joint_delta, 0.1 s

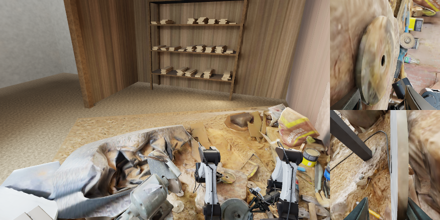R joints -16 122 30 -33 -53 -101, 144 -96 -24, -11 87 -49, 89 -13 -44, 37. L joints -1 121 38 39 65 -47, 346 37 30, 29 -91 -30, 8 -29 95, 45. Camera -621 455 998, 91 -3 -41, -3 -100 0

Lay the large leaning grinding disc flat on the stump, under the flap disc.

R520499490563488534499 L485501505493459481499
